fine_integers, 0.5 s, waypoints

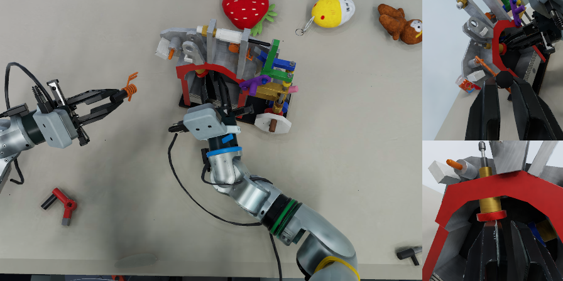R 403 -42 136, 96 17 23, 5 -89 45, 12. L 341 109 173, 44 -90 -4, -67 -30 -68, 12. Camera 80 -42 663, 36 0 -93, 0 -100 0
40256,-4194,13590,17126,5884,22732,1237,34140,10879,17267,12495,-16859,19792,1221

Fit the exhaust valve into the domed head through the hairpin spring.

40251,-4195,13585,17125,5881,22734,1181,35331,6729,16776,9835,-23253,22898,0
